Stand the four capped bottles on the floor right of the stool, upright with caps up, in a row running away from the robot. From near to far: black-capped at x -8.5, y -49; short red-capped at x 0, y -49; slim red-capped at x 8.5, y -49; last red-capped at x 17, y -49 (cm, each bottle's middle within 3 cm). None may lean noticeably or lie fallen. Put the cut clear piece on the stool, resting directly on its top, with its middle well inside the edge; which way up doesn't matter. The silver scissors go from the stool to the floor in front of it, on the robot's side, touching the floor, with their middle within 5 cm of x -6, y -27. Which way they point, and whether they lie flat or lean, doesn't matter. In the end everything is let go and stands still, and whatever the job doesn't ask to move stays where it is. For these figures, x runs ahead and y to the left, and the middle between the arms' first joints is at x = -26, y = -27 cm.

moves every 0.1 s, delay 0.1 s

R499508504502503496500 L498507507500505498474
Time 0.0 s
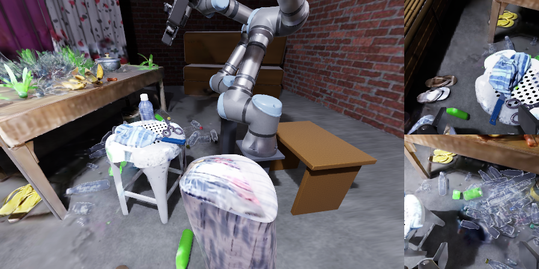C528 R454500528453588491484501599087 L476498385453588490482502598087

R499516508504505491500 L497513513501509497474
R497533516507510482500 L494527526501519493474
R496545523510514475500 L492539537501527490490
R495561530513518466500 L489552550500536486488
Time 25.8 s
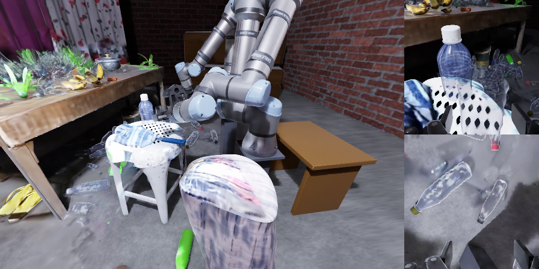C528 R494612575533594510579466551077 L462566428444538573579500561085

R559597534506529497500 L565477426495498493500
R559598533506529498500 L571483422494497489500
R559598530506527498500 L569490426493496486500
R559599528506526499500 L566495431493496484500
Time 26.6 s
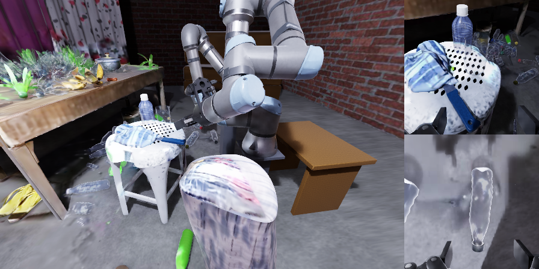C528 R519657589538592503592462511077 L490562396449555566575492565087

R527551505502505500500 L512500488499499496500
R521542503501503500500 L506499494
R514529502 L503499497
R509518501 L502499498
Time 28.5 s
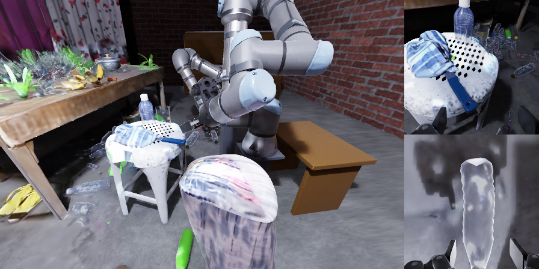C528 R528674590538592503592461507069 L493561392450557565575490566087

R504509500
R504509500
R504509500
R503509500
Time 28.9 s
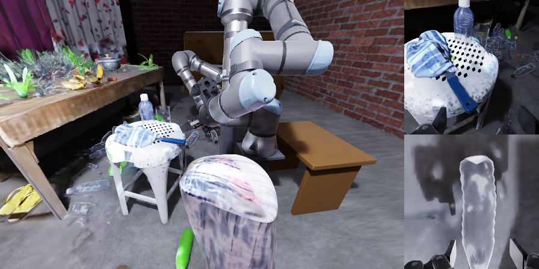C528 R529676589538592503592461507069 L493562393450557565575489566087

R504509500
R504509500
R504510500
R504511501
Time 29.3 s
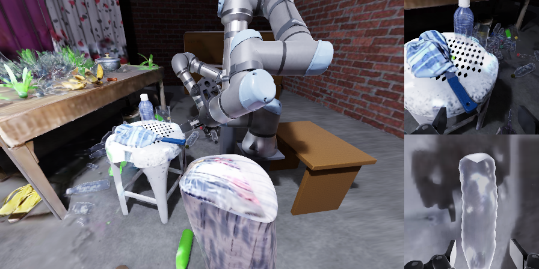C528 R530679589538592503592461507069 L493562393450557565575489566087

R505511501
R505512501
R505512500
R505512500
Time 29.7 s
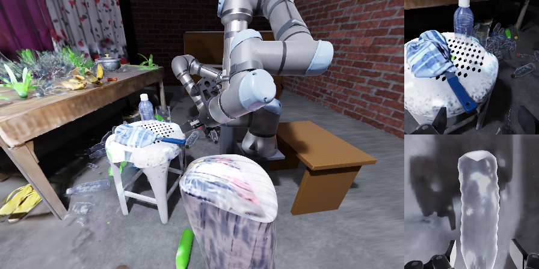C528 R531681590538592503592461507069 L493562393450557565575489566087

R505512500
R505512500
R504509500500500500492
R502506500500500500492
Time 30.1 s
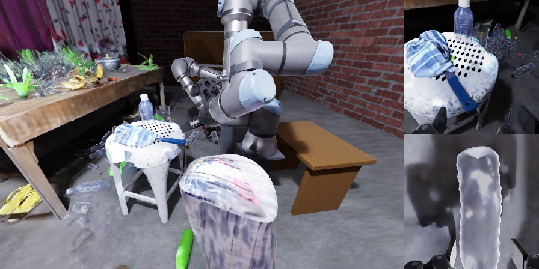C528 R532684590538592503592461507069 L493562393450557565575489566087

R502503500500500500460
R502501501500500500460
R502499501500500500460
R502498501500500500460
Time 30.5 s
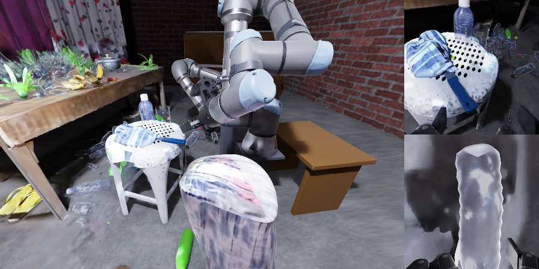C528 R533685590538592503592461506048 L493562393450557565575489566087

R501498500500500500460
R501498500500500500460
R501498500500500500460
R500499500500500500460
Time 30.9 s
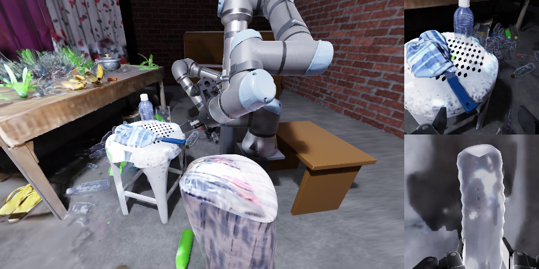C528 R533685590539592503592461506047 L493562393450557565575489566087

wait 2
R500490500
R500481500
R500464498498500500490
R499449497
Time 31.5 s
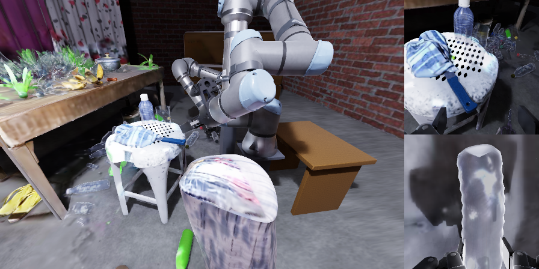C528 R533683590538592503592461506047 L493562393450557565575489566087

R495439488491500501490
R492435479485501501490
R486436462474501503490
R482439447465502505490
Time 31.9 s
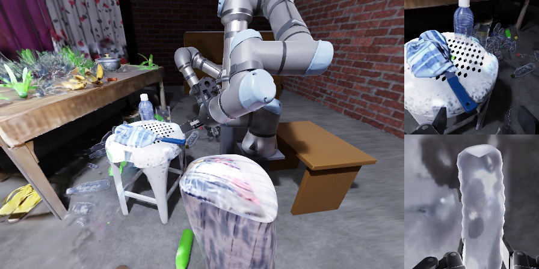C528 R532670588538592497592462509047 L493562393450557565575489566087

R477444433457504507490
R474447424452505508490
R470452418449507509490
R468456415447508509490
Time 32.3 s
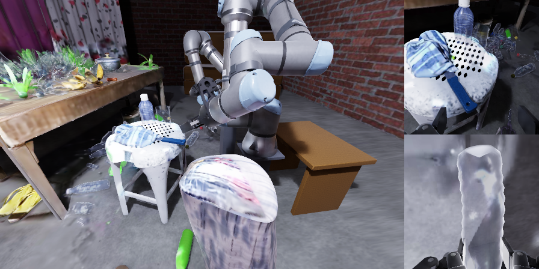C528 R527656573534588466594471518047 L493562393450557565575489566087

R467460414446510508490
R466462413445511507490
R466467413445513506490
R466471413445514505490
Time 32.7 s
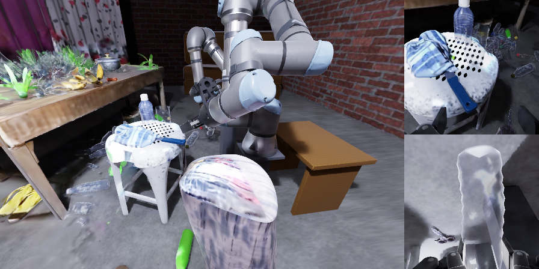C528 R520647552525566429597486521047 L493562393450557565575489566087

R468479417447515503490
R469486422450514502490
R473500434458513500490
R477512445465511500490
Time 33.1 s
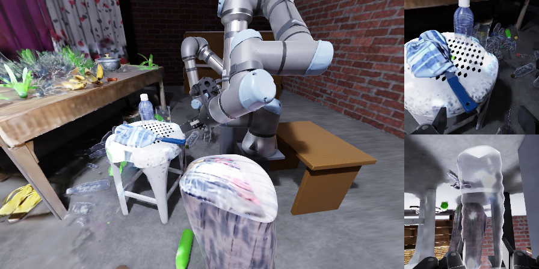C528 R513641531514528405599498514047 L493562393450557565575489566087

R483527460475509499490
R489538472482506499490
R493541483489504499490
R497541490494502499490
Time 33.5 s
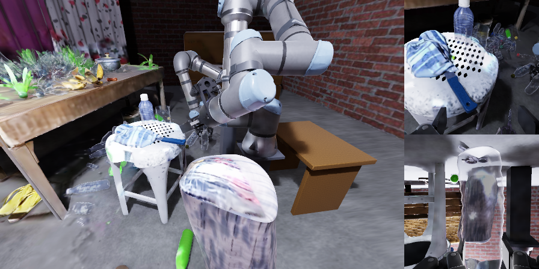C528 R508645520507504400600500507047 L493562393450557565575489566087

R499530495497501499490
R500521497
R500512498
R500506499
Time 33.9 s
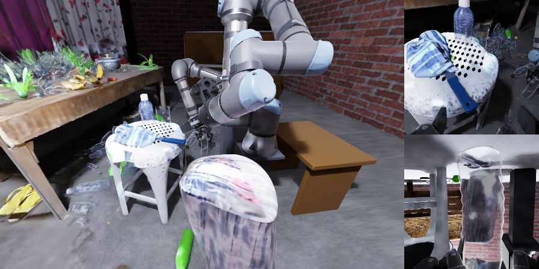C528 R507653518505500400600500505047 L493562393450557565575489566087

R500504499
R500502500
hold
hold
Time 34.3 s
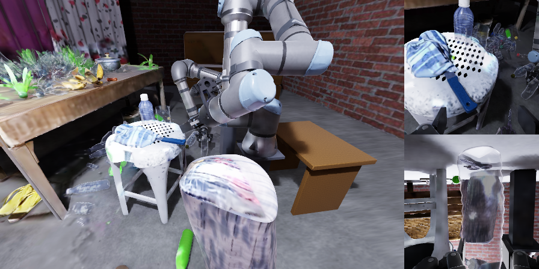C528 R507654518505500400600500505047 L493562393450557565575489566087

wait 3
R500505500501500500490
R500510500
R500514500503500501490
R500517500
R500515500
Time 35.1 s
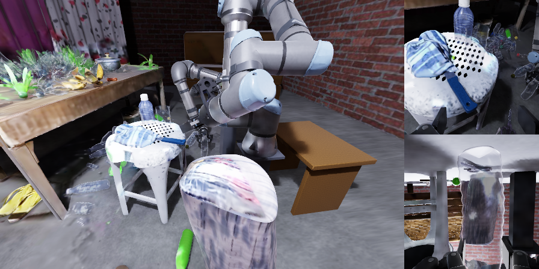C528 R507656518505501400600500505047 L493562393450557565575489566087

R500513500
R500510500502500500490
R500508500
R499505500501500500522
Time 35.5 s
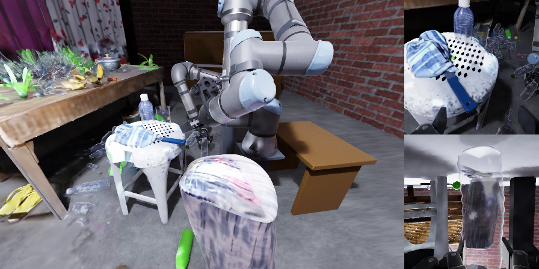C528 R507659518505503400600500505047 L493562393450557565575489566087

R500503500501500500522
R500502500501500500522
R500501501500500500522
R499498510500500500517
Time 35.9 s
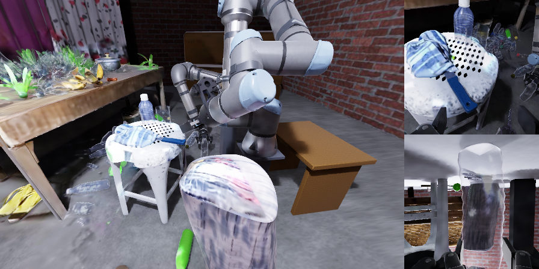C528 R507660518505504400600500505059 L493562393450557565575489566087

R499495519
R498490538500500500519
R497486554500500500519
R503484563502500500519
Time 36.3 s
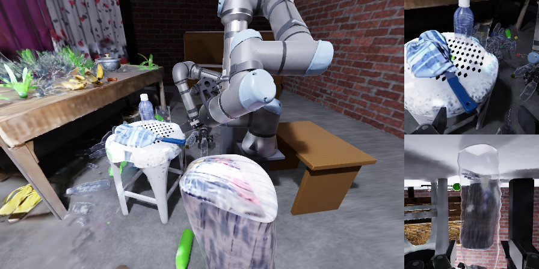C528 R507659522505503400600500505069 L493562393450557565575489566087

R510482567504500501519
R527483562508499501505
R542485555512499501500
R564488548518496502500
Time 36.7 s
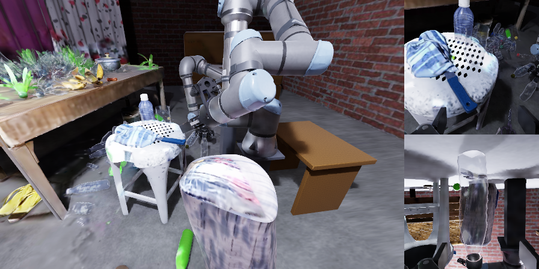C528 R510656537505506400600500505088 L493562393450557565575489566087

R582490542523494502500
R596493536527492503500
R604495532530490504500
R609498527531489505500
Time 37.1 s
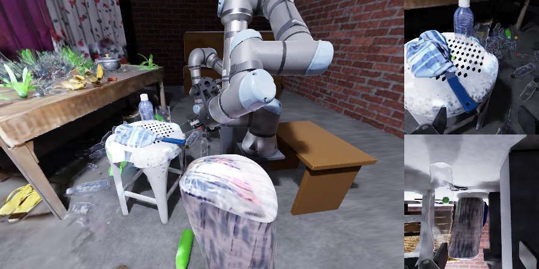C528 R527653548510523403599501510088 L493562393450557565575489566087

R612499523531488505500
R613500520531488506500
R613500518531488506500
R612502516531488507500
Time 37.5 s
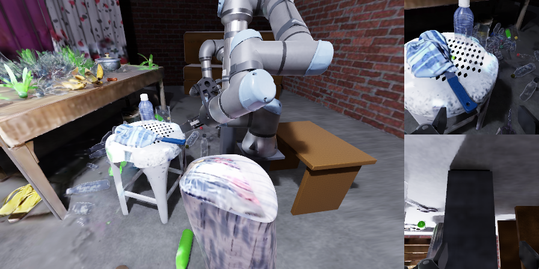C528 R557653554517550415598502521088 L493562393450557565575489566087

R612503515530487508500
R610506512529488508500
R609509510528488509500
R604513506527488508500
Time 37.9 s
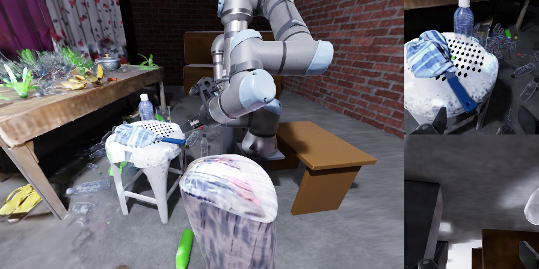C528 R584655558520571433595503532088 L493562393450557565575489566087

R599517502525489508500
R586524496521491507500
R574530490517492506500
R556535485512495504500
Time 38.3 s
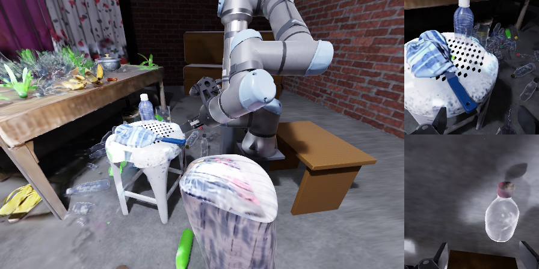C528 R604659559520583449592502539088 L493562393450557565575489566087

R541538483508496502500
R527536483504498501500
R518533483
R511524488
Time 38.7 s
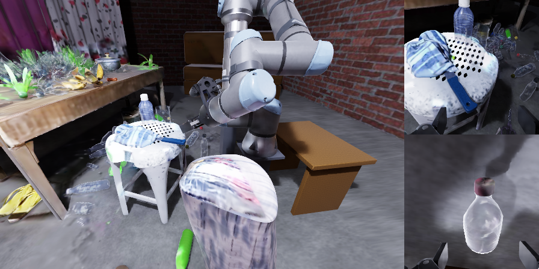C528 R616668555519588456590501543088 L493562393450557565575489566087

R506516492
R503509496
R501504498
R501502499
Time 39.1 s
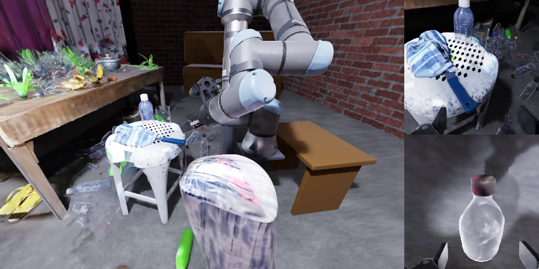C528 R617672553519588456590501543088 L493562393450557565575489566087

hold
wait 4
R500503500
R501506499501501500500
R501508499
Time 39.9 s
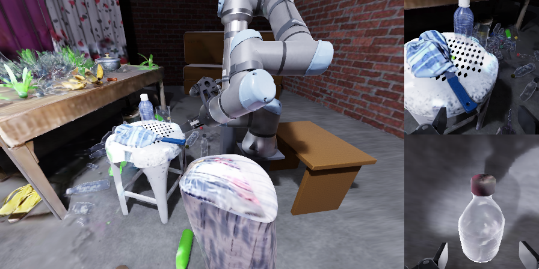C528 R617673553519588457590501543088 L493562393450557565575489566087

R501509498
R501509497
R501509497
R502509497
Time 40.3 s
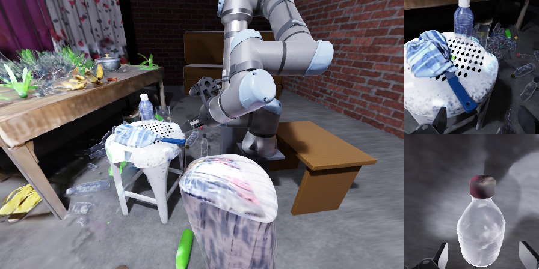C528 R618675552519588457591501542088 L493562393450557565575489566087

R502509496
R502509496
R502509496
R502509496
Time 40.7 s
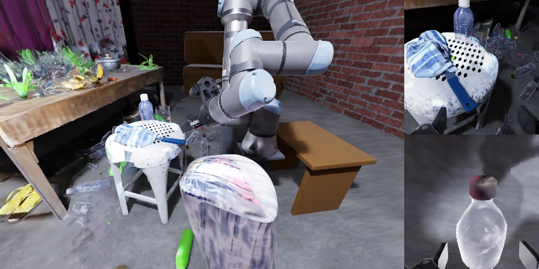C528 R618677551519588457591501542088 L493562393450557565575489566087

R502509496
R502510495
R502510495
R502511495
